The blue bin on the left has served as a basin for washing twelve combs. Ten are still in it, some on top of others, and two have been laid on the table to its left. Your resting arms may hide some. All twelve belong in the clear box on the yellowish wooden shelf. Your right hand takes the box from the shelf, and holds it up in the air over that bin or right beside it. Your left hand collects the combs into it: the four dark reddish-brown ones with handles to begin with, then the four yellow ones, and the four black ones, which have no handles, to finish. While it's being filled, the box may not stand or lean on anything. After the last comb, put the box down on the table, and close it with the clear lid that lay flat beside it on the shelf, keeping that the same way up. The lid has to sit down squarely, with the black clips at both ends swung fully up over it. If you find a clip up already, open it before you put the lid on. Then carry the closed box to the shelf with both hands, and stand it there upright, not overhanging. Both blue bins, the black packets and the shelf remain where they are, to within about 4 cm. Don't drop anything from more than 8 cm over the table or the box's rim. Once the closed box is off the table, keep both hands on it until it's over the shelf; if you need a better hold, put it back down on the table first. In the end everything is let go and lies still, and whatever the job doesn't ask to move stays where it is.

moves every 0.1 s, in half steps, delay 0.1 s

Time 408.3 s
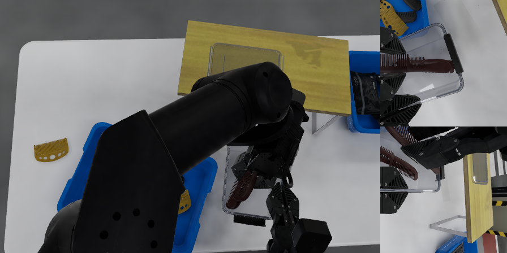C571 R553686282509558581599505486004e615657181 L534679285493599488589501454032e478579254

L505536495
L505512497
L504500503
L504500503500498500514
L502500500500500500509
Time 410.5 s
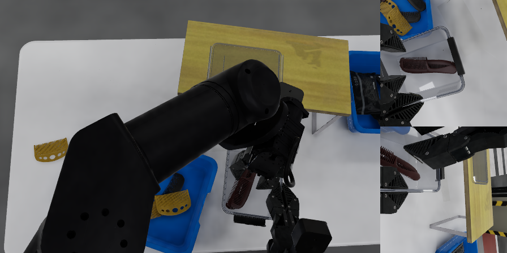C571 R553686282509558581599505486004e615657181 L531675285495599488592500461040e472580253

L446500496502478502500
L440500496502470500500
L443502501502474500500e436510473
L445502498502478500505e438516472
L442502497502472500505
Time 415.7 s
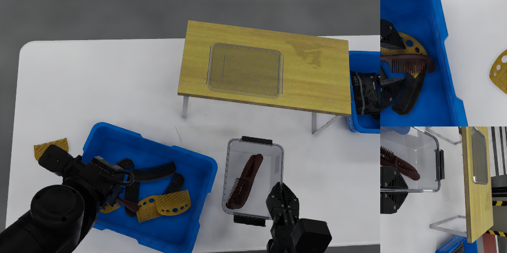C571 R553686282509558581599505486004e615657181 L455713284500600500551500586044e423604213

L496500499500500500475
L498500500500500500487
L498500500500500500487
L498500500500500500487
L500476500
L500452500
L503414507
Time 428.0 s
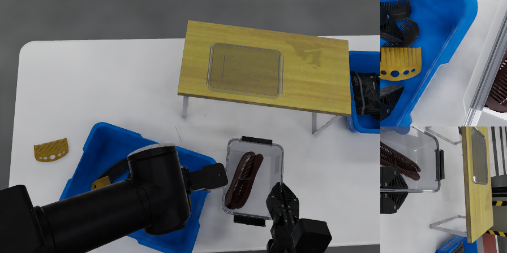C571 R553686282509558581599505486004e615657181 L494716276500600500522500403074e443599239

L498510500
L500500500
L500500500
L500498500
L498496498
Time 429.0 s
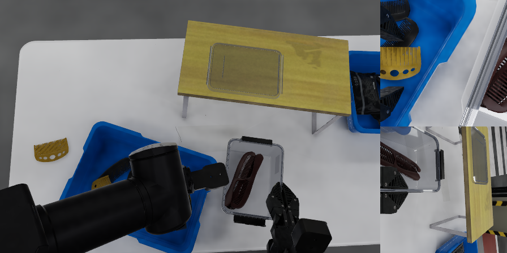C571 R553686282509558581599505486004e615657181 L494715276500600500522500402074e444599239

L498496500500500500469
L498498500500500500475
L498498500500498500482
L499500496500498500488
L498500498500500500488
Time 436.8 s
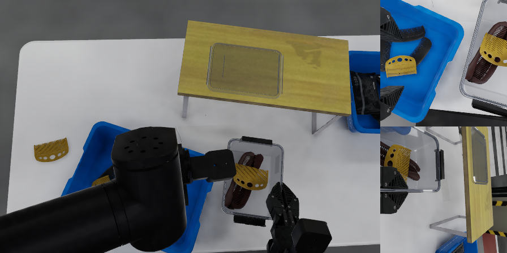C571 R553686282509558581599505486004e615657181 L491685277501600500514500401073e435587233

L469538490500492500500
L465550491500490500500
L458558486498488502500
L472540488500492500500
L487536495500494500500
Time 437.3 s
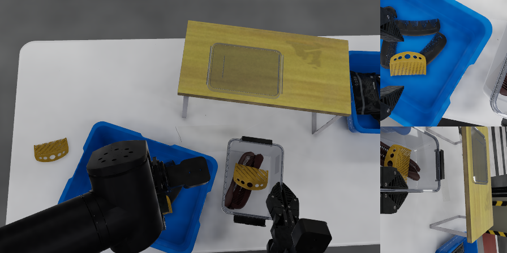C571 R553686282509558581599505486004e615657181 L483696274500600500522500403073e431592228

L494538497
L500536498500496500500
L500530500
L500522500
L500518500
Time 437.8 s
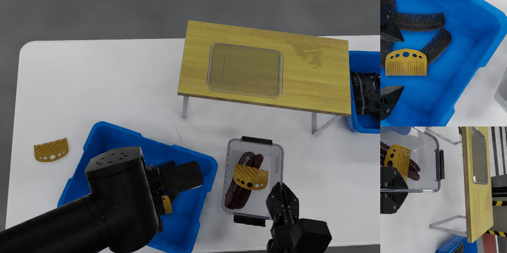C571 R553686282509558581599505486004e615657181 L481705274500600500526500403073e431596228

L500516500500498500500e502518498
L500516502e502518498
L500516500
L500516500
L502510500
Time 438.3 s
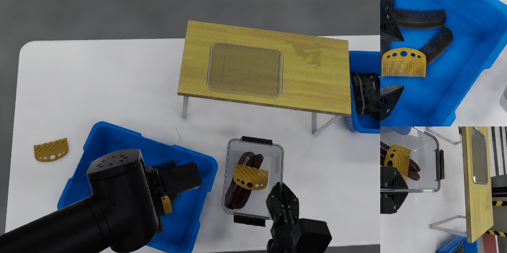C571 R553686282509558581599505486004e615657181 L481709274500600500527500404073e432599228

hold
hold
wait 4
L497510504
L497518506
L496524501
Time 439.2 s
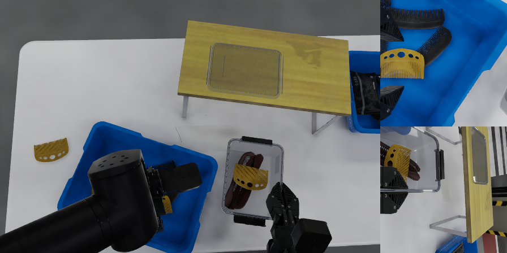C571 R553686282509558581599505486004e615657181 L481710274501600501527500404073e432600228

L496524499
L496520497
L498516498
L498510498
L498504498
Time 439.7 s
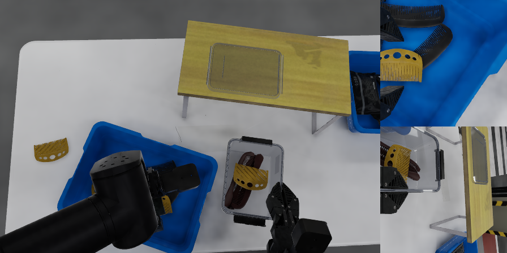C571 R553686282509558581599505486004e615657181 L481715275501600501527500404073e433602229

L498500498500500502468
L498500498500500502468
L500500498498500500474
L500500498498500500488
L498500498500500500488
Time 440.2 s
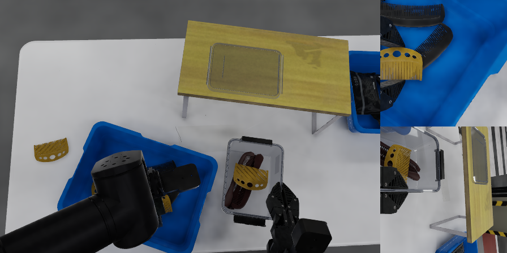C571 R553686282509558581599505486004e615657181 L481715275500600500527500404055e433602229

L498500498500500500488
L498476498
L498452500
L501416506
L503392507
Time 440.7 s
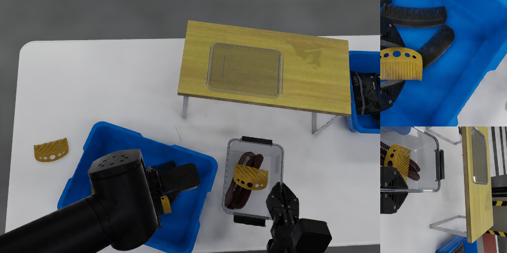C571 R553686282509558581599505486004e615657181 L480709273500600499527499404055e432599228

L504426509
L504472509
hold
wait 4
L523464507500504500490
L546428515500508500490
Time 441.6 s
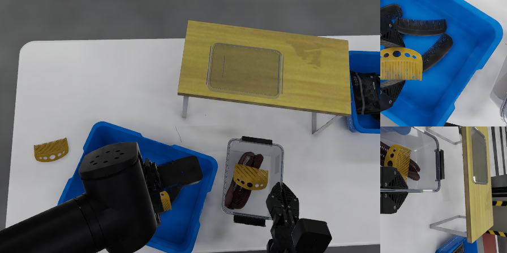C571 R553686282509558581599505486004e615657181 L481697274500600499527499404055e430593227

L566408527502510498490
L564410525502510500490
L574424527502510500490
L586436531504510499490
L582462528502508498490
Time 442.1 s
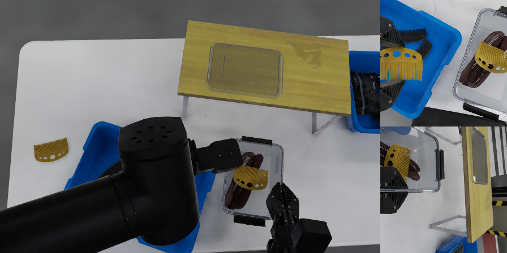C571 R553686282509558581599505486004e615657181 L497678279500600499519499402055e438586236

L574480527502506500490
L565492521500504500490
L570498520500506500490
L569502522e565488535
L570502520500506500490e565486531
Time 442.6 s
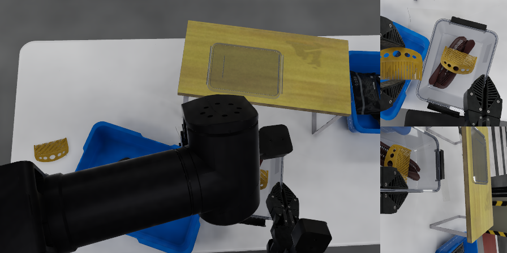C571 R553686282509558581599505486004e615657181 L515674284500600500514500401055e453585246

L564498527
L569500524500506500490
L568502519498506500490
L563516520500506500490
L561530520
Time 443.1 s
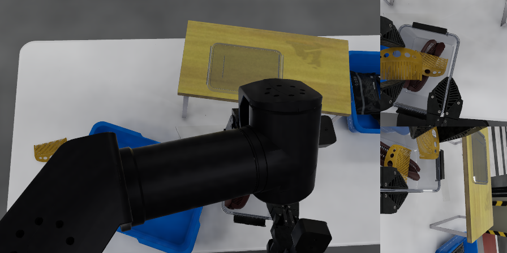C571 R553686282509558581599505486004e615657181 L532673290500600500509500400055e469583252

L541526510498504500490
L516536501e522508504
L500552502e510518502
L498560500
L498560498
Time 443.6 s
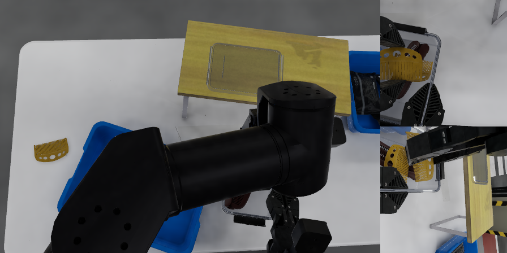C571 R553686282509558581599505486004e615657181 L538682292500600500507500400055e477586254

L501536496
L500514498
L504502501502500500514
L502502500502500500509
L505502497500500500506
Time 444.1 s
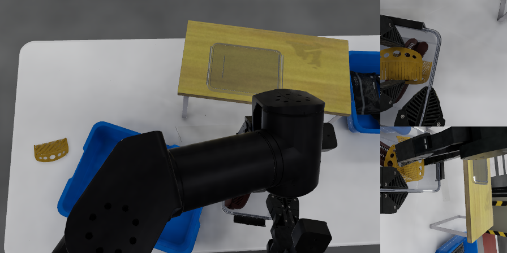C571 R553686282509558581599505486004e615657181 L538688292500600501507501400059e478590254

L503502496
hold
hold
hold
L500474500
L500446500
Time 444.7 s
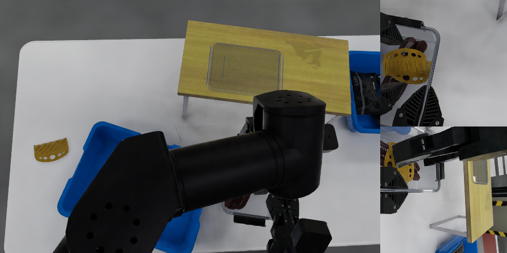C571 R553686282509558581599505486004e615657181 L538688291500600500507500400062e478590254

L501426506
L501426506
L501454506
L499482506
hold
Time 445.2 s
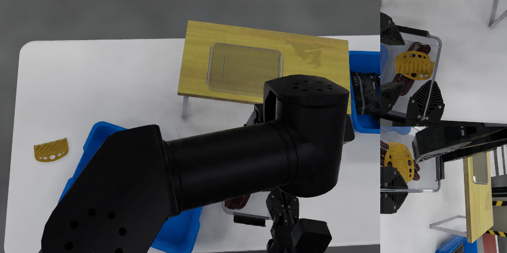C571 R553686282509558581599505486004e615657181 L539675292500600500507500400062e476583254

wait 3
L470498498500484500500
L442500493500466500500
L431500491500460500500
L438500486500462500500
L437500490500460498500e452510485
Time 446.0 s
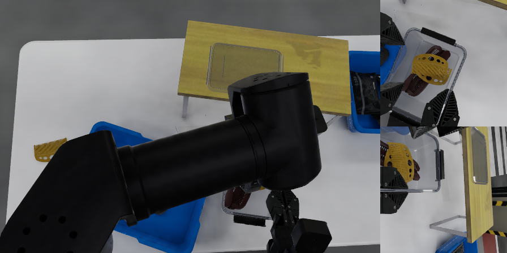C571 R553686282509558581599505486004e615657181 L527675290498600501529501404062e468587252

L434500491500460498500
L426498504502458500505
L429498498500460500505
L427506496500458500505
L427510496500458500500e443472471
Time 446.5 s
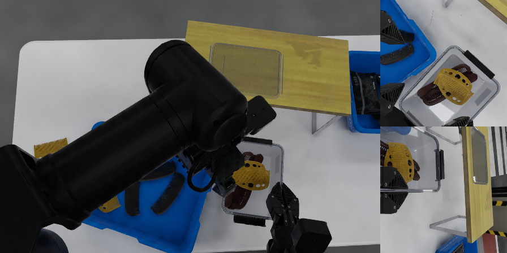C571 R553686282509558581599505486004e615657181 L510675288499600500560501420066e455589247

L424516493500458502500e443466467
L420514495503460507500
L424522491501460504500
L428526492500462502500
L430528493500460502500
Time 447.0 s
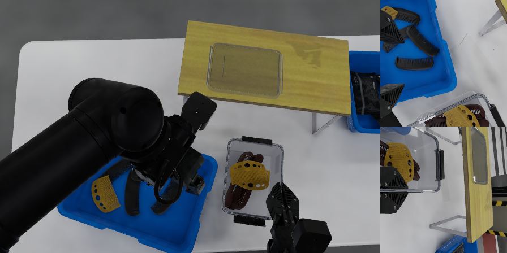C571 R553686282509558581599505486004e615657181 L492679286498600500585502448067e441586238

L432530491500460502500
L433532487500460502505
L433532487500460502505
L433532487500460502500
L435532487500460500500
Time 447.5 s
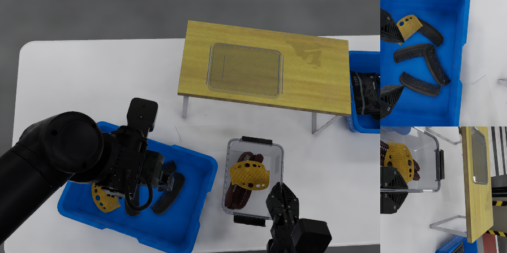C571 R553686282509558581599505486004e615657181 L475685284497600500598503481071e430589227

L436532485500460500500
L434532485500460502500
L434532485500462502500
L435532487498462502500
L443540489498460502500
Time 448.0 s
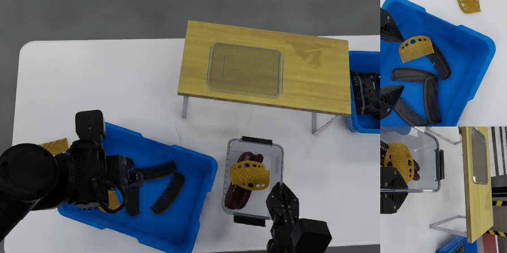C571 R553686282509558581599505486004e615657181 L459692282496600499599504517072e423592217

L453546491500464502500
L468538488500476502500
L485534491498486500500
L496532497498490500500
L496532497500492500500
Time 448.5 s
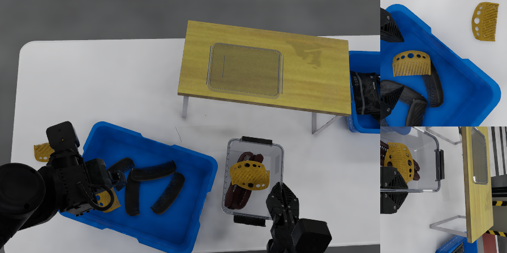C571 R553686282509558581599505486004e615657181 L451701281496600498592504539072e421594213

L499526496500494500500e502516500
L499522496500494502500
L498518500
L498518500500496500500
L500516500
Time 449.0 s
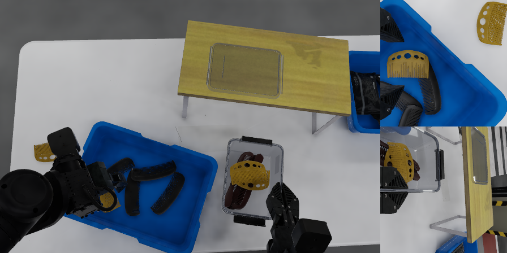C571 R553686282509558581599505486004e615657181 L451707280496600499590504544072e422597214

L498518500498496500500
L498514498
L498508498
hold
hold
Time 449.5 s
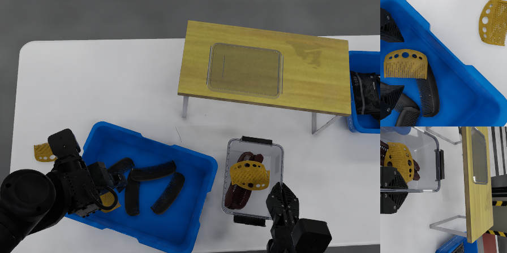C571 R553686282509558581599505486004e615657181 L450709280497600498589504545072e422598214

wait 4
L500510502502502498500
L499522504505506495500
L498526500503504494500
L497526495
L498520498
L498516500
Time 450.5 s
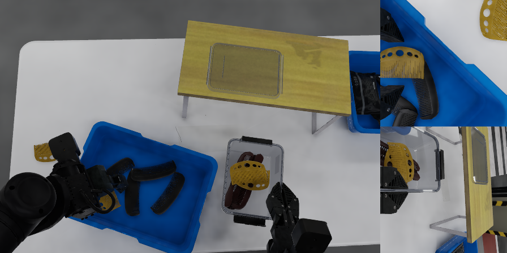C571 R553686282509558581599505486004e615657181 L450714281500600500590500543072e423599215

L498508500
hold
L500500500500502500470
L500500500500502500470
L500500500500500500476
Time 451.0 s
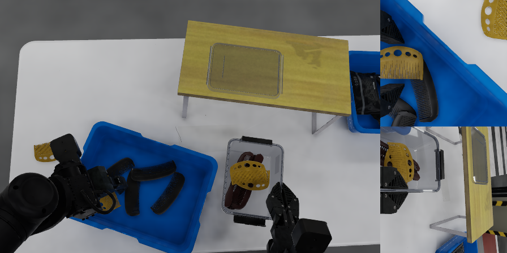C571 R553686282509558581599505486004e615657181 L450715281500600500590500543061e423600216

L500500500500500500488
L500500500500500500488
L500500500500500500488
L500476500
L500452500
L501414506
L502390509
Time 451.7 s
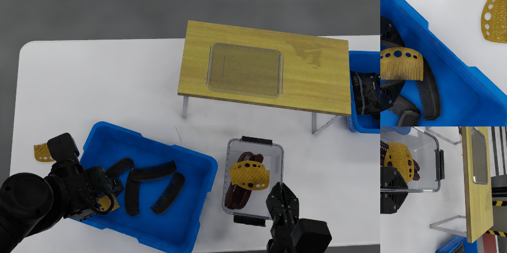C571 R553686282509558581599505486004e615657181 L450710279499600499590501543055e422598214

L504424513
L504470511
L502496502
hold
hold
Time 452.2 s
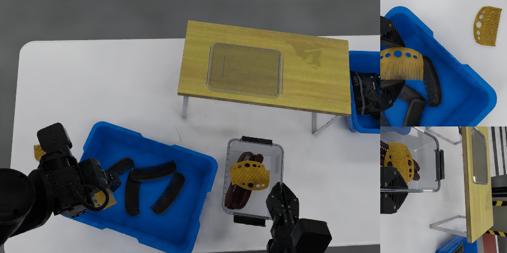C571 R553686282509558581599505486004e615657181 L450698281500600500590500543055e420594210

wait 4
L526484503500496500490
L552470504500492500490
L572464508502492498490
L548478505
L546478505500494500490
L554472506500490502490
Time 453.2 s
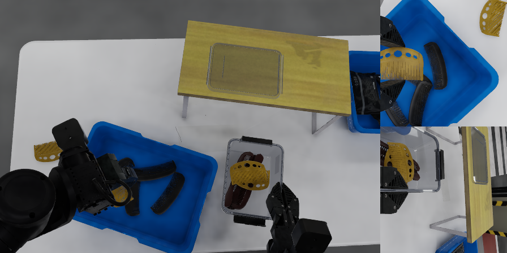C571 R553686282509558581599505486004e615657181 L460692281500600500587500549055e420594211

L574464508500492498490
L546476505
L544476506502494500490
L554472506502490500490
L576464507500492498490
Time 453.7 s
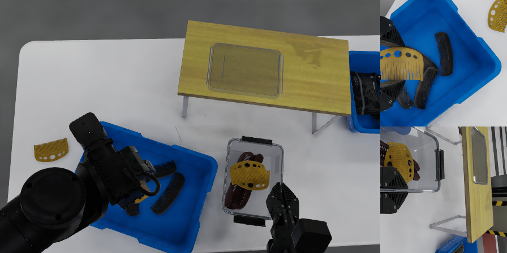C571 R553686282509558581599505486004e615657181 L473686283499600500583501556055e422594215

L544478504e511510516
L546478505502496500490e513512517
L555476502500490500490
L575468502500492498490
L544482503
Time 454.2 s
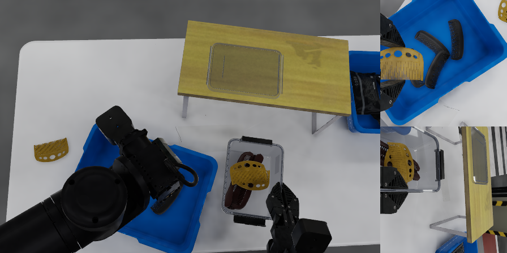C571 R553686282509558581599505486004e615657181 L486679284499600500578501563055e426595221

L548486503500496500490
L560484506500490500490
L580480505500492498490
L546488503
L548496503500494500490e529518528
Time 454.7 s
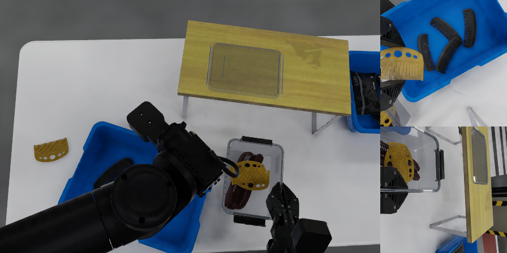C571 R553686282509558581599505486004e615657181 L500674285500600500574500567055e433595230

L560498506500490500490e544522537
L581500503500490498490
L546500503500494500490
L547502501500494500490
L558502505500490500490
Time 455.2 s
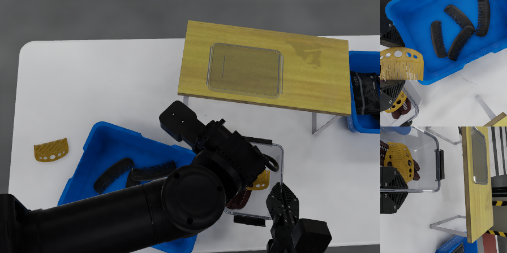C571 R553686282509558581599505486004e615657181 L514673287500600500569500573055e443598238

L579502503500492500490
L546502503500494500490
L546504503500494500490
L558504505500488500490
L579502503500490500490
